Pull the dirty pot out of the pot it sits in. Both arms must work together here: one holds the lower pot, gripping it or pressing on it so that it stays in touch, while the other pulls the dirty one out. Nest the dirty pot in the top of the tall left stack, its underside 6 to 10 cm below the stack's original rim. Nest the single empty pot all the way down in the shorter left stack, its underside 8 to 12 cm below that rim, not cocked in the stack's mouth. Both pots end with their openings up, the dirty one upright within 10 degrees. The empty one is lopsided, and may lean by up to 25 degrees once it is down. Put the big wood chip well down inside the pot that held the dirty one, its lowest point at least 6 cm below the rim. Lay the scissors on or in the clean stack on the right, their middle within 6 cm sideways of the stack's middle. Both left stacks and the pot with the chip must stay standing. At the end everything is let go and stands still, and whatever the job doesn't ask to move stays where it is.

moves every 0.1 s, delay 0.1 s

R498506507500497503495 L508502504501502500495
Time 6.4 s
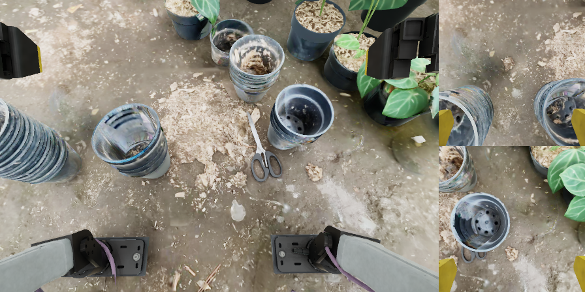C569 R571566309501588548600497502094 L420564308499587549600501501095

R495512514500494506495 L516505507501503500495
R491520524500489510490 L527508512502505499490
R488526531499486514490 L533508516504505499490
R487527534500484516490 L535507519506505499490
R484526535502483516490 L535505520507504499490
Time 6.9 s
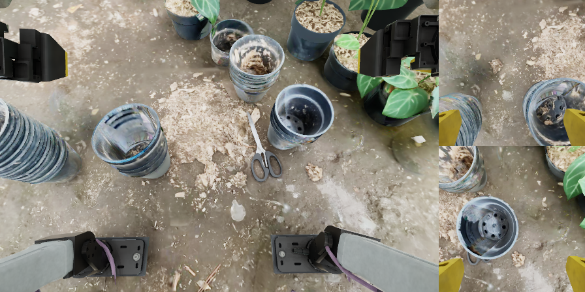C569 R569572315490588546599506510080 L431568311504588547600500491081

R483524534503482517490 L534504521508503498490
R482523534503482517490 L534504522508503498490
R483523535503482518490 L534505523507503498490
R482523534503482518490 L534506524507503498490
R483521534503482518490 L535508525506504498490
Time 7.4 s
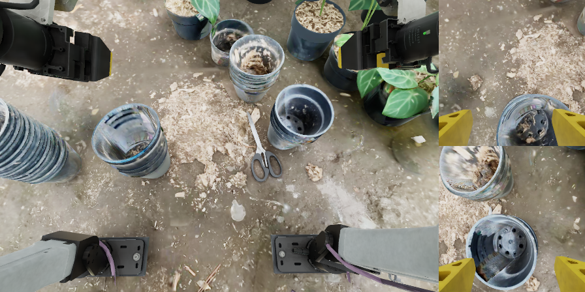C569 R564586330462584538592528529060 L448572317511585552598499480060

R483517534504482518490 L536510525506504498490
R484514535505482518490 L536509525506504498490
R484513533505483519490 L537508525507504498490
R483514531504483519490 L537508526507504498490
R483515529504483519490 L537508526506504498491
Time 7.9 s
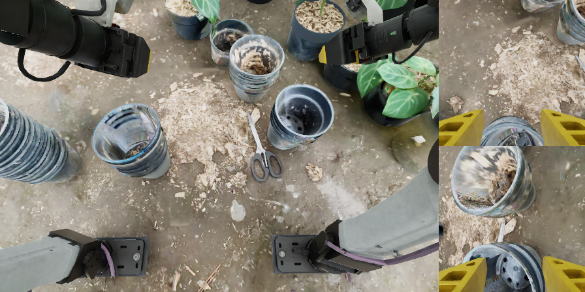C569 R560597344441575530577543546041 L464577324518582554595499470041

R482515527502483520490 L537509526506504498495
R481515524501483520490 L538508525506505498500
R483510517500486518490 L538506525507505498500
R484506509499489515490 L539504526507505497500
R485498499498492512490 L540503527508505497500
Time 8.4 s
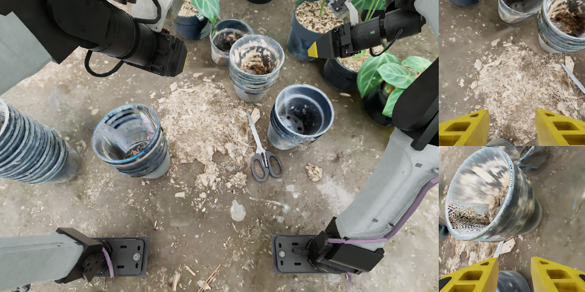C569 R557607356425563520561553559022 L479584331524581554592500460036

R487493495498495509490 L541500528508505496500
R488492493498497508491 L542498528509506496500
R489494494497498507493 L542496528509506496500
R490494495497498507495 L542497527509506496500
R490495495497498506495 L542498527509507496500
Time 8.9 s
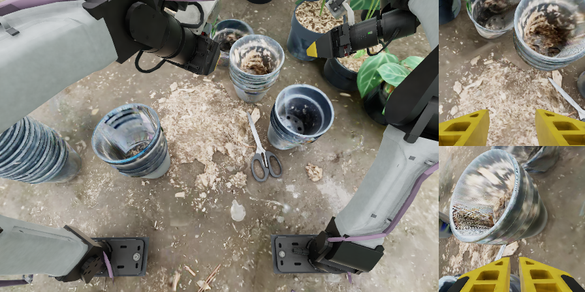C569 R556606356422561518557554562003 L495589338530578554588500452036

R492496496498499505500 L541499526508507496500
R495499497498499504500 L538498524508507497500
R498501498 L532496520507506497500
R499502499 L528495516507506497500
R501502500 L523494515506505497500
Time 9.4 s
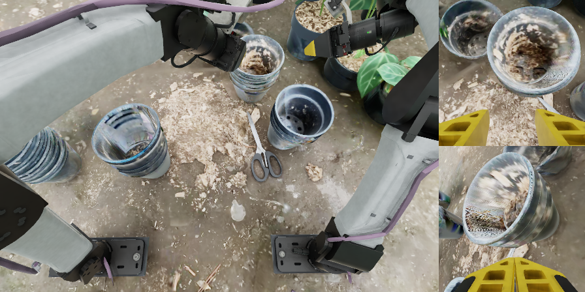C569 R554605355419557516553558561000 L506593344534576555585501447036

L521494514505504497500
L519495513505504497500
L517495511504504497500
L515495509504503498500
L516494509504503498500
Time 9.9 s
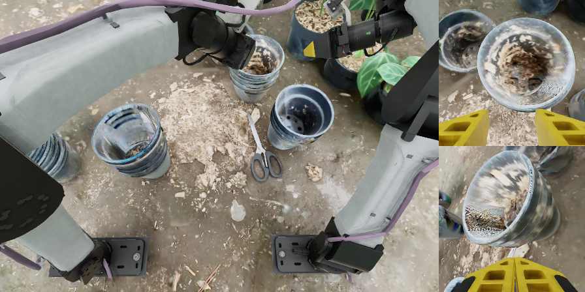C569 R554605355419557515553559561000 L511594347537574556583502444036

L516495509504504498500
L516496509504504498500
L512496509504503498500
L510495507503502498500
L509493506503502497500
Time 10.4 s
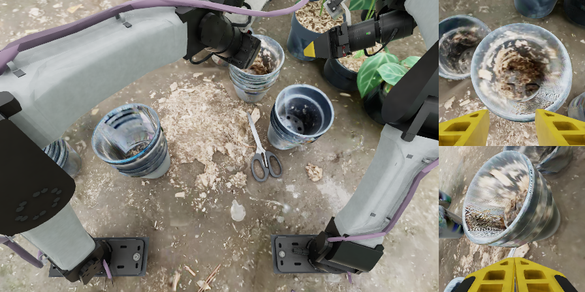C569 R554605355419557515553559561000 L514595348538573556582502442036

L509493506503502497500
L508493506503502498500
L508494506503502498500
L507495504502502498500
L505497502
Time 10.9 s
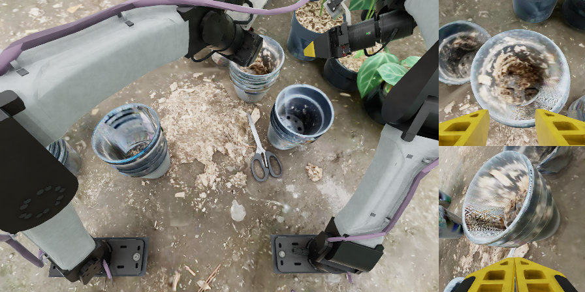C569 R554605355419557515553559561000 L515593349539572558581502442036

L502499501
hold
hold
hold
hold
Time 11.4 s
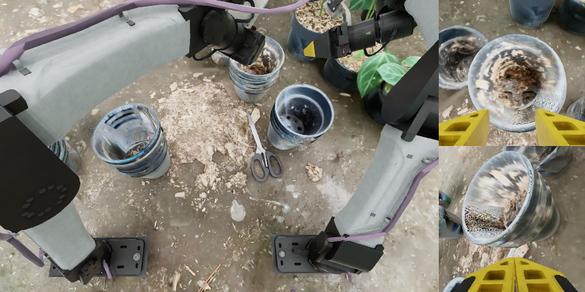C569 R554605355419557516553559561000 L516593349541571557580502441036

R498502500 L505507506
R497505500 L510513512
R495510499 L517522519
R492514497 L520528522
R489515497 L522529523
R487512498 L522527524
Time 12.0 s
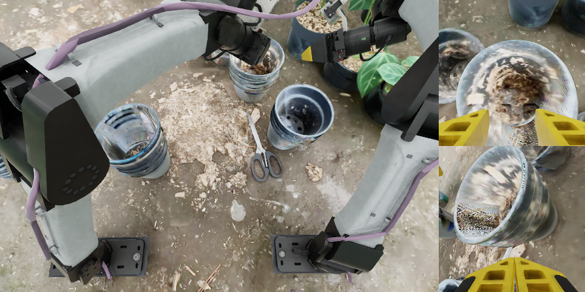C569 R553611355419557515553559561000 L522602357541572556580502440036

R487509499 L519523522
R487507500 L516521519501500499500
R488507501 L512521514
R488507500 L510521512
R488507500 L508520510
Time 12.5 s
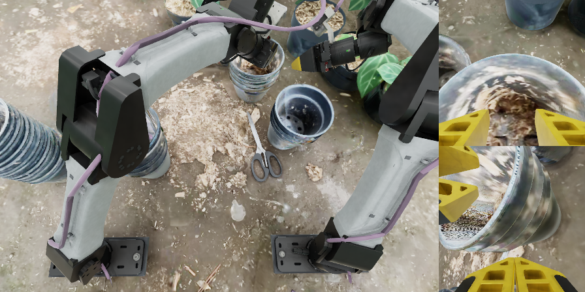C569 R549617354419557514552559561000 L529612364541572556580502440036

R488505500 L507519509
R489501501 L504512505
R489499501 L502505503
R490496501
R490495501 L501498501
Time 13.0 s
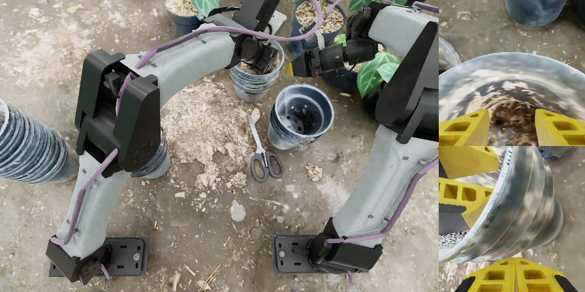C569 R546622355419557515553559562000 L530618366541571557580502440036

R492494500
R494493499
R496493497 L500500500500500500540
R496493497 L500500500500500500540
R496493496 L500500499500500500539
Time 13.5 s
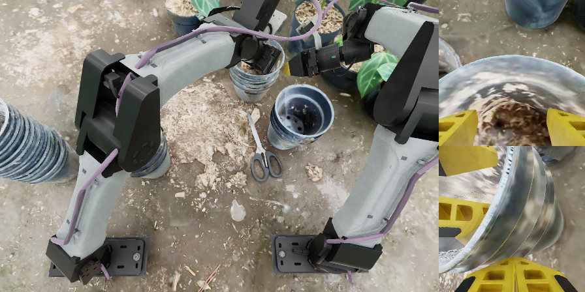C569 R544622355419557515553558562000 L530617366541571557580502440057

R496493497 L500500499500500500536
R497493497 L500500499500500500536
R498496499 L500500499500499500536
R497499499 L500500499500499500536
R496502500 L500500500500500500536
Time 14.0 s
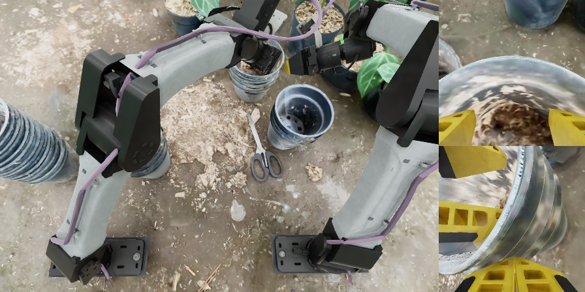C569 R544620355419557516553558562000 L531617366541571557580502440058

R494502501 L499501500500500500536
R493501502 L499500500500500500536
R496500502 L498496500500499500536
R496500501 L497492500500499500536
R496497501 L495483501501500499536
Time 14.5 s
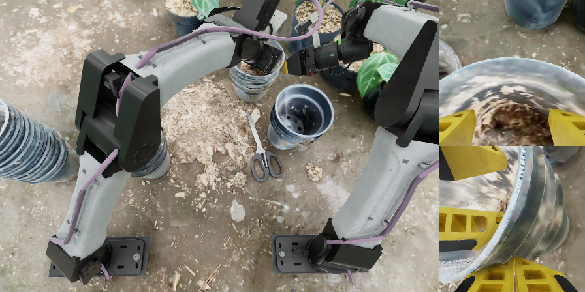C569 R543620355419557516554559561000 L531617366541571557580502440058

R495495501 L494473501502500499536
R495494501 L493461500503500498536
R494494501 L493448498504500497536
R494493501 L493435497505500496536
R495494501 L493425497506501495536
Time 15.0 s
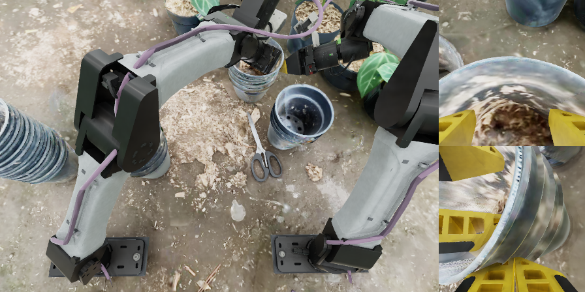C569 R542620355420557516554559561000 L530615366540572556580502440058

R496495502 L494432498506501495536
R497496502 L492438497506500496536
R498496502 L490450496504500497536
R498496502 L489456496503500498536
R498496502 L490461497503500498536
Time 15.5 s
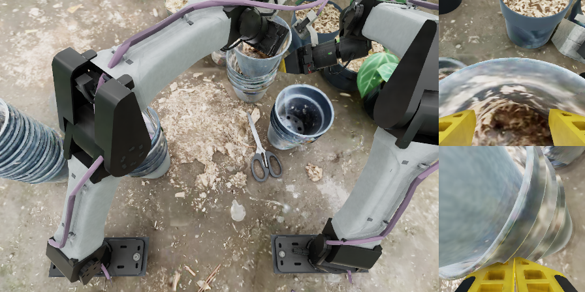C569 R541619355420557515554559560000 L530599365544567560580502440070

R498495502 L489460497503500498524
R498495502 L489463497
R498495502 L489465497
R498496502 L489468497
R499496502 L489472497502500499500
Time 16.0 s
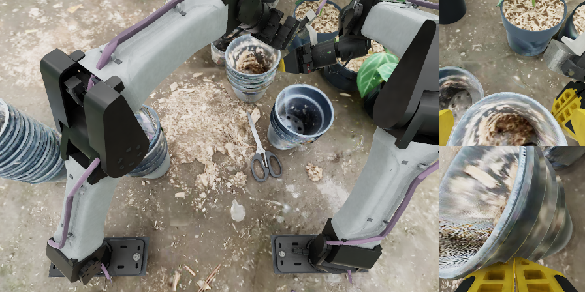C569 R540619355420557515553558561000 L530591366545565561580501440094

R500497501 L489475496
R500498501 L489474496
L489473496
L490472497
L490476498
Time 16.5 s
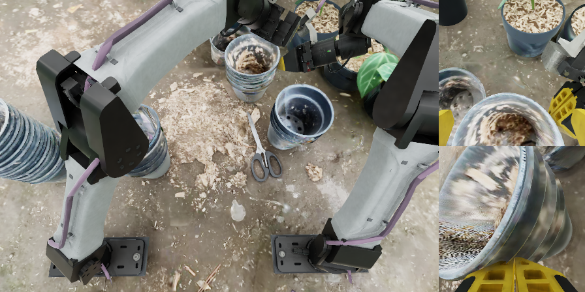C569 R540618355420557516553558561000 L529590365545565561580501440094

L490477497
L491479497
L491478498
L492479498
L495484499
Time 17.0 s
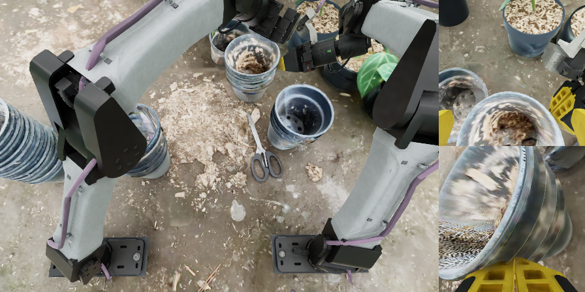C569 R540618355420557516553558561000 L528587365545565561580502440094

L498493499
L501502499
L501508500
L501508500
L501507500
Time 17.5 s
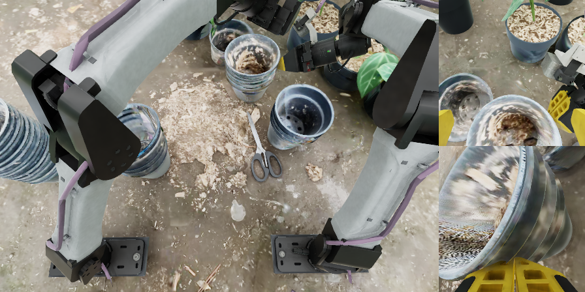C569 R540618355420557516553558561000 L526582365546563563580502440094

L501507501
L501507501
L501506501
L501506501
L501506500
L501506501
R501504499 L502515500499500501495
R501508498 L503524500498500502495
R503509497 L505535500497500502490
R504510497 L506535501497500502490
R505510496 L508535502498500501490
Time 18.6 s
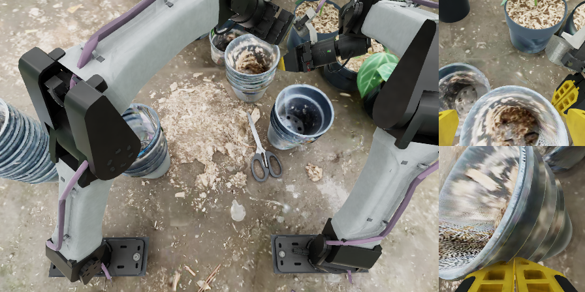C569 R540618356419557516553558562000 L526592364543568559580502440082

R506510496 L509538503498499501490
R506510496 L509543503497499502490
R506510496 L509544503497499502490
R506510495 L508532502498499502490
R506510495 L507527503499499501490
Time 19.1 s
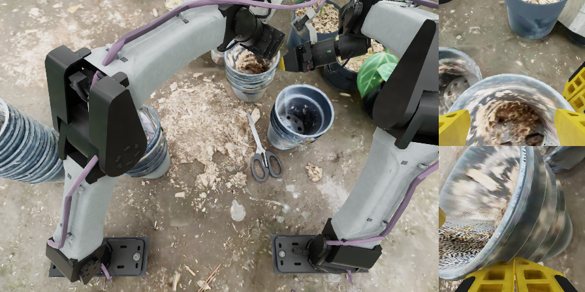C569 R540618356419557516553558562000 L527606364541572556579502439063

R507510495 L507522504501499499490
R507510495 L506517504501499499490
R506510495 L506520504501499499490
R505510495 L506518505501499499490
R505510495 L506519504501499499490
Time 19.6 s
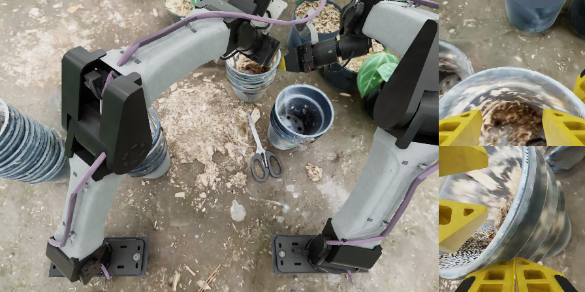C569 R540618355419557516553557562000 L528610365542571556579502439046

R504510496 L505519503500499500492
R502508497 L505519503
R500506498 L505518503
R499505499 L505517503
R499505499 L505515503
